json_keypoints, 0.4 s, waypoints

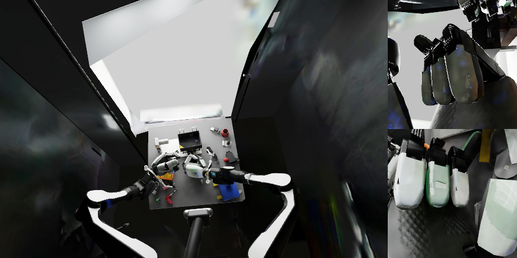R 460 25 15, 41 11 -91, 14 -99 -6, 12, tips 47 87 67, 52 51 73, 23 78 2, 36 76 -13, 48 75 -28. L 403 94 176, 32 -50 81, 77 -37 -53, 19, tips 30 -99 64, 34 -57 69, 9 -85 -1, 27 -83 -16, 40 -82 -29. Camera 74 8 1189, 43 0 -90, -4 -100 -2
{"right": {"points": [411.2, 11.0, 124.2, 457.6, 40.5, 16.4, 462.2, 8.5, 14.4], "thumb": [47.5, 86.5, 66.9], "index": [52.2, 51.4, 73.5], "middle": [22.7, 77.7, 1.7], "ring": [36.1, 75.7, -13.4], "little": [48.4, 74.8, -28.5]}, "left": {"points": [364.7, 153.7, 79.0, 417.9, 86.6, 165.3, 388.0, 100.9, 186.0], "thumb": [29.8, -98.6, 63.9], "index": [34.2, -56.9, 68.8], "middle": [9.4, -85.1, -1.2], "ring": [26.6, -82.7, -16.3], "little": [39.6, -81.6, -28.6]}}

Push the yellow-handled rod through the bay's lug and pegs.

{"right": {"points": [414.2, 11.7, 124.1, 461.4, 38.5, 16.2, 465.2, 11.6, 14.6], "thumb": [47.5, 86.7, 66.9]}, "left": {"points": [364.7, 153.7, 79.0, 419.8, 85.7, 164.0, 386.1, 101.8, 187.3], "thumb": [29.8, -98.2, 63.9], "index": [34.2, -57.1, 68.7]}}
